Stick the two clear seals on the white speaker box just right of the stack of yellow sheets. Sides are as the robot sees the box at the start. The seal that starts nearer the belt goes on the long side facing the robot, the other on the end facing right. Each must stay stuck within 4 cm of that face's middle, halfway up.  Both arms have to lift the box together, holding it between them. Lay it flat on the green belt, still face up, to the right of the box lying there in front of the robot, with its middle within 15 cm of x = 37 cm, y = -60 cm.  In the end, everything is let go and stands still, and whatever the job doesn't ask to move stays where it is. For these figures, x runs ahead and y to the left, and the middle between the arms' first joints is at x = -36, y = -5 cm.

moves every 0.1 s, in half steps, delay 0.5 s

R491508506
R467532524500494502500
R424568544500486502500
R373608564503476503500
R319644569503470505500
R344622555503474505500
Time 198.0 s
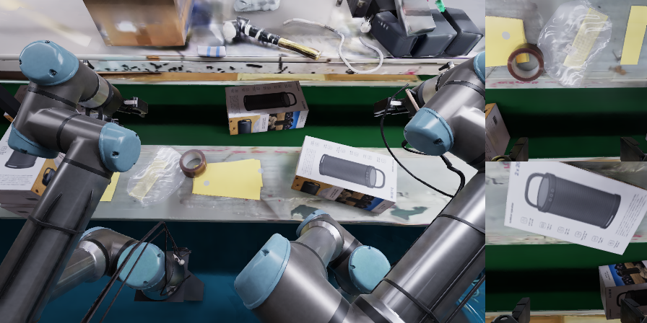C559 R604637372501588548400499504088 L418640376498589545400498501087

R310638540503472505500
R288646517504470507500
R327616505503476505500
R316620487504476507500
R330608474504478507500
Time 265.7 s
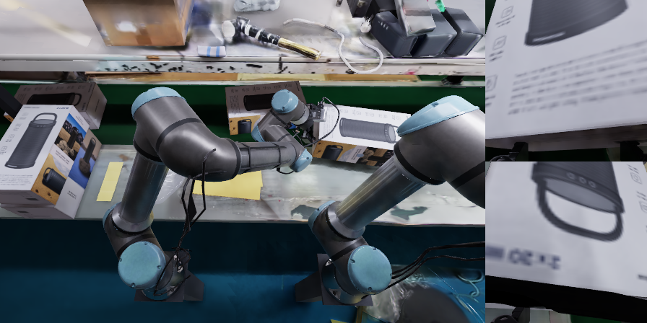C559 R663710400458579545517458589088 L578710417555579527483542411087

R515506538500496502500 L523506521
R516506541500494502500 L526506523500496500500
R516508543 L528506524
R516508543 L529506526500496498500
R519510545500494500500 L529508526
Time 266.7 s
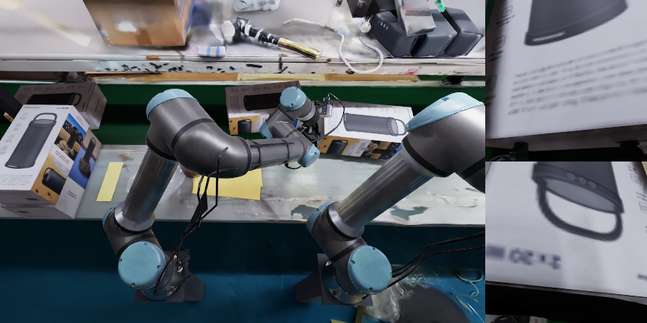C559 R670712412456579543513458590088 L584713424554579529487542410087

R516508543 L526506525501496498500
R517508545 L529506526
R517508545500494502500 L529508526501496498500
R519508545 L529508526
R513506536 L525506521
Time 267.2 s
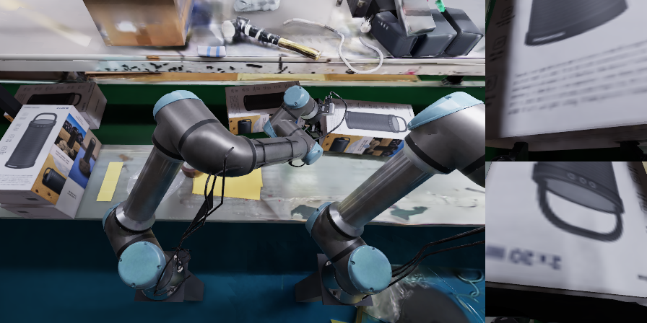C559 R673714417455579542511458590088 L587714428553579530489542410087

R513506536500496500500 L525504521500496500500
R513506538500496500500 L525504521
R515506540500494500500 L526504523500496500500
R516506543 L528504524
R518508543 L530506524500496498500
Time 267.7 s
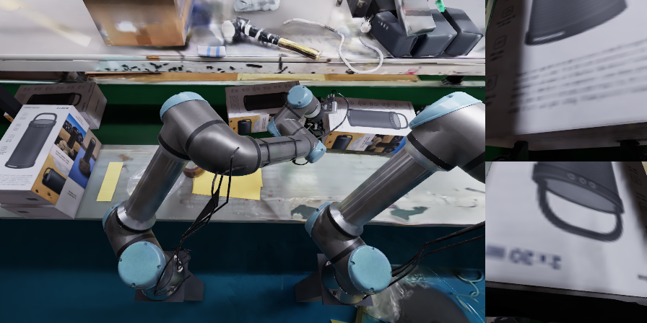C559 R677716423454579541509458590088 L590716432553579532491542410087

R519508545500494502500 L531506526
R519508545 L531506526500496498500
R513506536 L523504521
R513504538500496502500 L523502521500496498500
R513502538500494502500 L524502523
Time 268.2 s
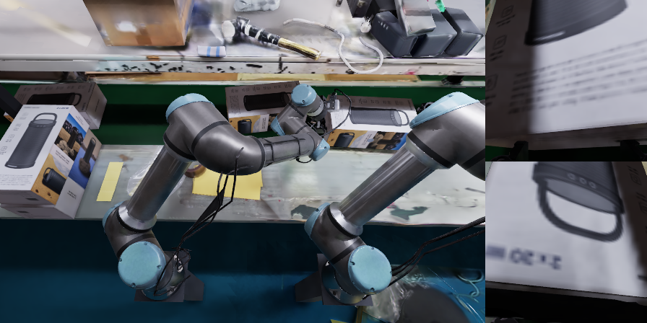C559 R680717428454579540507458590088 L593717435552579533493542410087

R514502542 L526500525500496498500
R516500543 L529500526
R517502545500494500500 L529500526500496498500
R517502545 L529500526
R516502543 L528500524500496498500
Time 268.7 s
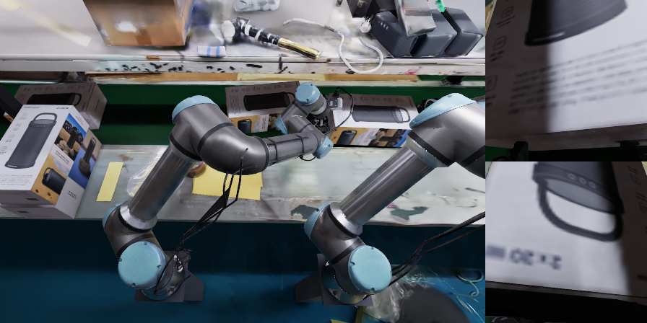C559 R683718434453579539505458591088 L597718439551579534495542409087

R513502538500494500500 L525500521
R512504532 L523504519
R509508529 L523508519
R508512525 L521510518
R507514523 L521512518
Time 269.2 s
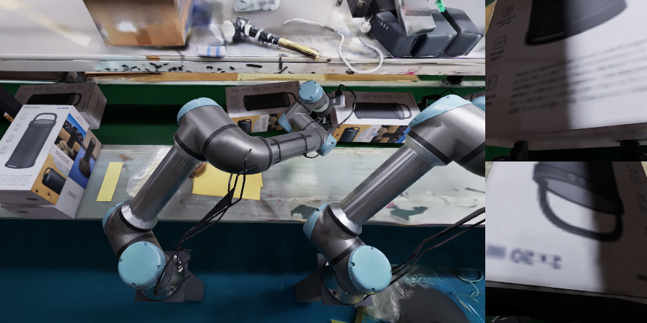C559 R687719440452579538503458591088 L600719443551579535497542409087

R505514521 L518510516
R505512519 L518510514
R502512518 L517508512
R502510516 L515508511
R501508514 L514506509
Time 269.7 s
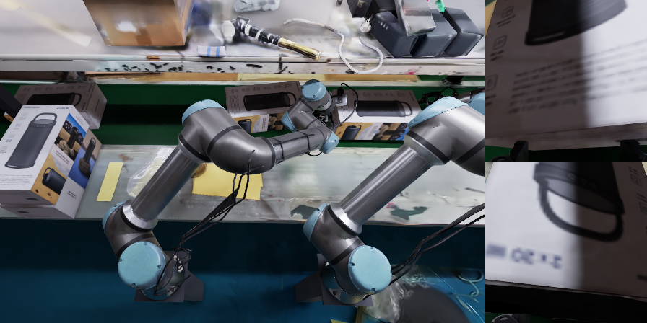C559 R689720444451579538502458591088 L602721446550579535498542409087

R501508514 L512506509
R501506512 L512504507
R498506511 L512504506
R498506511 L509504504
R498506509 L509504502
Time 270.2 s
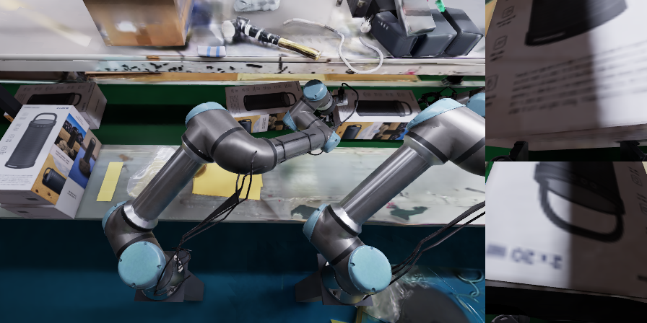C559 R691722446451579537501458591088 L604723449550579535498542409087

R496506507 L509504502
R496506507 L509504502
R496506507 L509504502
R496506507 L509504502
R496506507 L508502500
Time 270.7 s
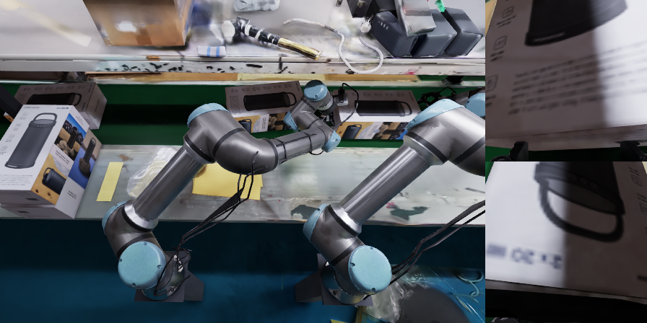C559 R692723447451579537501458591088 L605724450550579535498542409087

R496504507 L506502501
R496504507 L506502501
R496504507 L508502500
R496504507 L509502502
R496504507 L509502502
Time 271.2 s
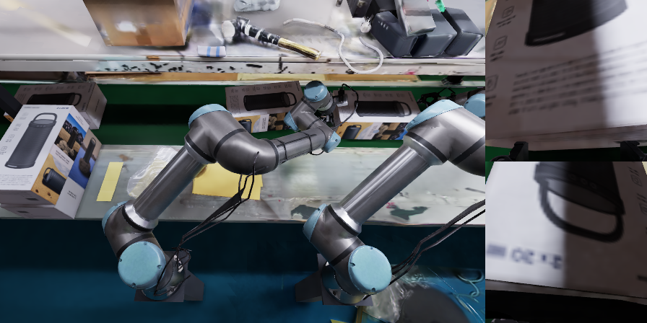C559 R692725448451579537501458591088 L605725450550579535498542409087

R496502507 L508500500
R495502505 L508498500
R495500505 L506496499
R495498505 L506496499
R495498505 L506496499
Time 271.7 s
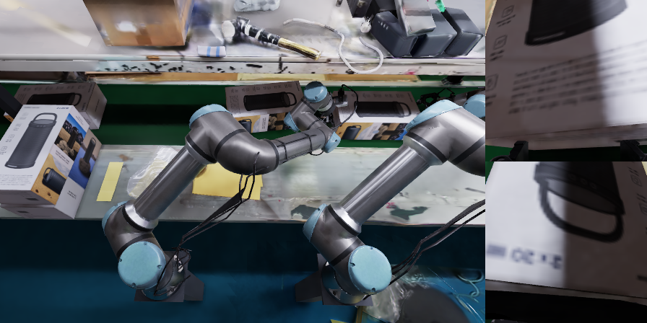C559 R692726448451579537501458591088 L606726450550579535498542409087

R495498505 L506496499
R495498503 L506496499
R493498504 L506496499
R493498504 L506496499
R493498504 L506496499
R493498504 L506496499
R493498504 L506496499
R493498504 L506496499
R501498504 L498496499
R509498502 L489496498
R515498503 L483496498
R521496503 L477496499
R525496500 L476496502
R525498500 L476498502
R529494499 L470494503
R534488498 L466486502
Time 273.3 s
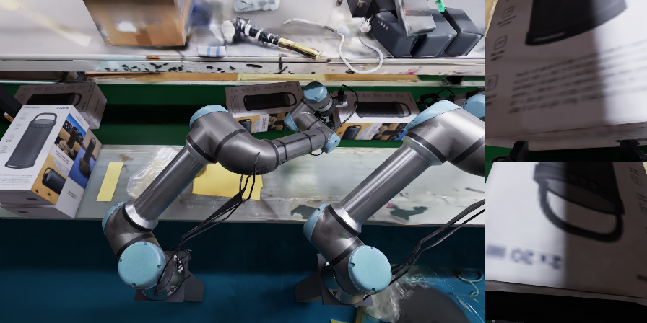C559 R693726449451579537501458591088 L605727450551579535498542409087

R539482499 L462480503
R541478499 L460476503
R533482499 L468482503
R522488499 L478486503
R514494499 L486492501
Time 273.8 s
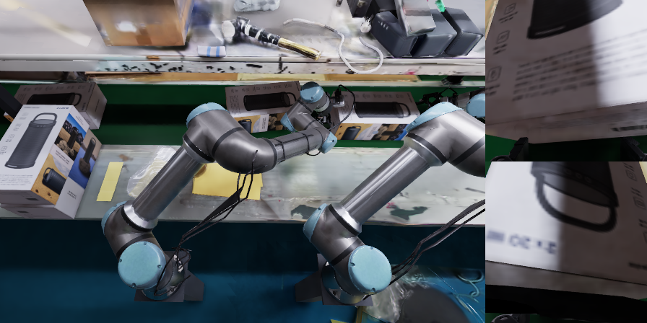C559 R696726449451578537501458591088 L602726450551579535498542409087

R508496498 L492496502
R504498499 L494498501
L497498503
hold
hold
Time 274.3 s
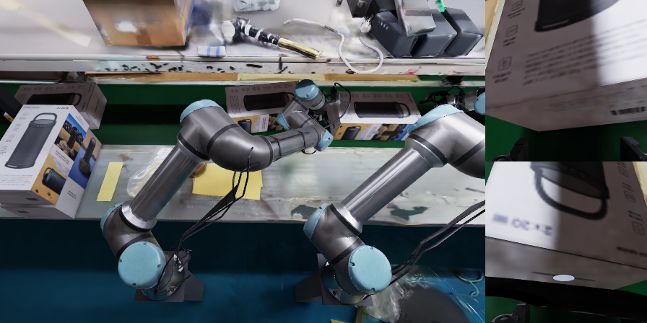C559 R701723449451578537501458591088 L597723450551579535498542409087

hold
hold
hold
hold
hold
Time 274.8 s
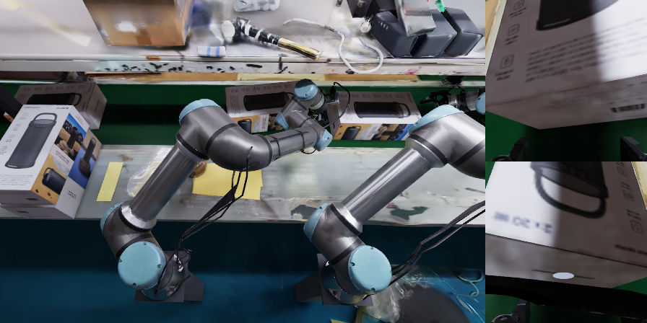C559 R701723449451579537501458591088 L597723451551579535498542409087

hold
hold
hold
hold
hold
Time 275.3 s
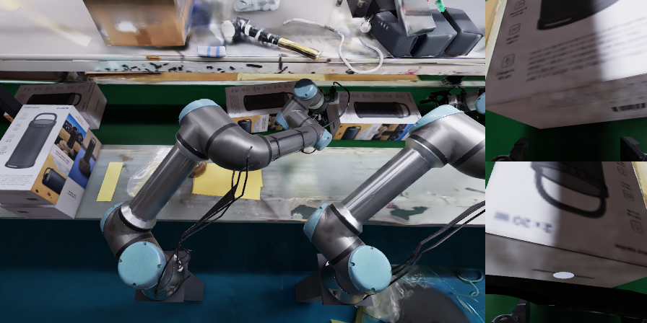C559 R701723449451579537501458591088 L597723451551579535498542409087

hold
hold
hold
hold
hold
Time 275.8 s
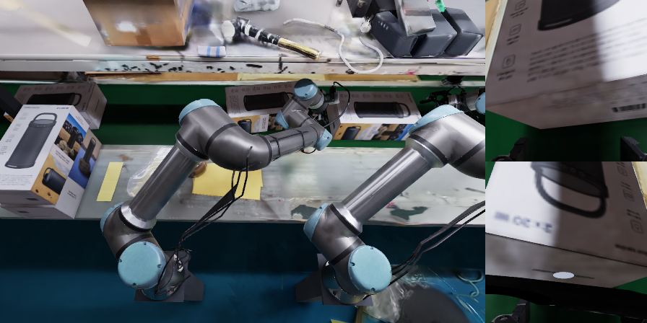C559 R701723449451579537501458591088 L597723451551579535498542409087

done
